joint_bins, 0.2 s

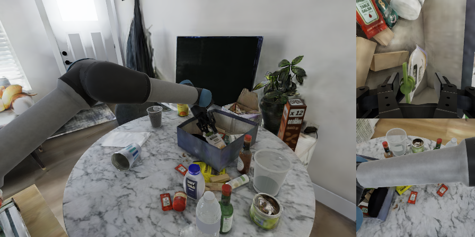R joints -181 -25 46 -95 -137 23, 795 -66 91, -22 -72 -66, -19 -63 75, 47. Camera 150 -422 551, 67 59 -46, 64 -77 -5

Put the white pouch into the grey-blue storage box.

130 129 122 136 129 131 140
